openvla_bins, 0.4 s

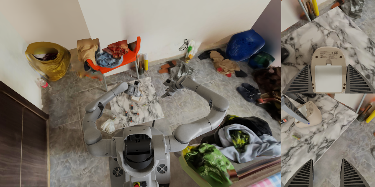R 216 3 1473, -32 26 91, 55 -73 40, 74. L -32 6 1555, 15 13 98, 93 32 -18, 98. Camera 1408, -1 -48 -87

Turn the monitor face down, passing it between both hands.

128 128 128 128 128 128 158 128 127 128 128 128 128 123
